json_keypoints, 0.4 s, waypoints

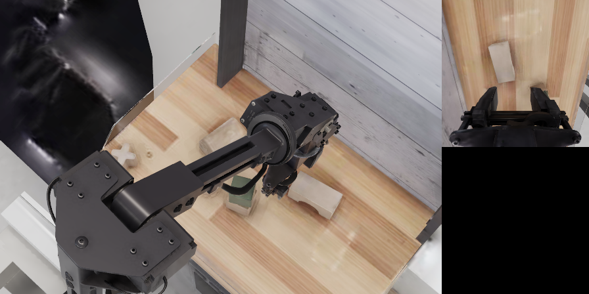R 300 -12 75, 0 1 -100, -100 1 0, 47. Camera 9 -165 877, 30 27 -92, 67 -74 0
{"arm": {"points": [299.7, -13.8, 194.6, 333.2, -12.6, 74.6, 266.2, -12.2, 74.6]}}

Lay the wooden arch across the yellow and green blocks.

{"arm": {"points": [315.4, -37.7, 176.9, 349.7, -34.5, 57.1, 282.5, -41.7, 56.7]}}
